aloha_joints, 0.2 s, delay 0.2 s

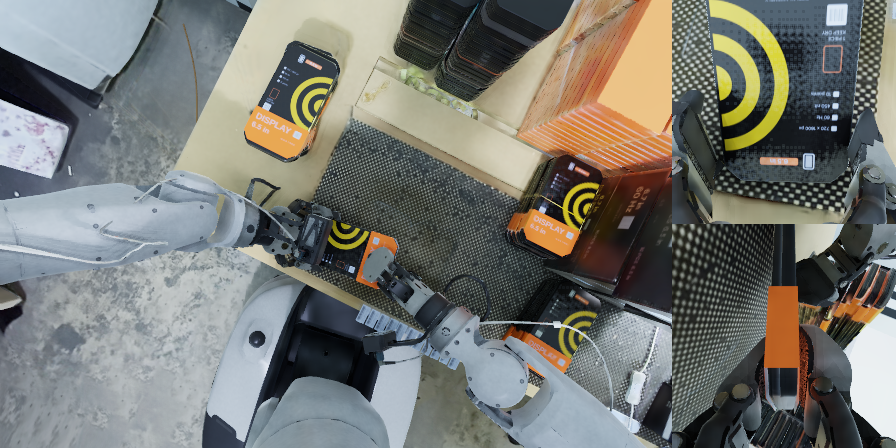R joints -56 -41 8 -109 -156 -6 3, 284 25 74, 36 82 -44, 0 48 88, 14. L joints 18 -38 31 -92 56 -17 21, 286 109 35, 4 -82 -57, -100 -1 -5, 90. Camera 337 107 708, -2 -1 -100, 30 -95 0
[0.319, -0.662, 0.543, -1.608, 0.971, -0.295, 0.367, 0.74, -0.976, -0.717, 0.136, -1.905, -2.716, -0.097, 0.055, 0.12]

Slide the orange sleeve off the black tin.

[0.320, -0.661, 0.545, -1.604, 0.970, -0.294, 0.359, 0.62, -0.974, -0.706, 0.139, -1.912, -2.712, -0.098, 0.060, 0.08]
